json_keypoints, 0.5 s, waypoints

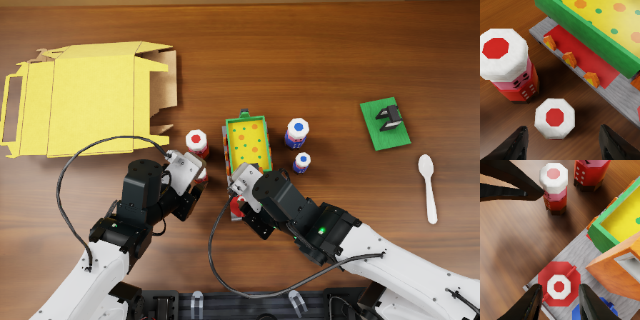R 207 7 113, 40 49 -77, 77 -64 -1, 27. L 259 118 90, 58 -47 -67, -62 -78 0, 51. Camera 28 21 917, 31 0 -95, -1 -100 0
{"right": {"points": [159.0, -52.3, 205.0, 189.5, 22.1, 112.8, 225.3, -7.8, 112.4]}, "left": {"points": [188.8, 173.8, 170.1, 236.7, 90.1, 90.3, 280.7, 145.5, 90.1]}}

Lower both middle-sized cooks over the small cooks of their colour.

{"right": {"points": [166.5, -157.9, 221.2, 200.9, -66.4, 143.1, 254.2, -112.8, 144.3]}, "left": {"points": [188.7, 174.5, 170.4, 236.3, 90.2, 91.1, 280.9, 145.6, 91.0]}}
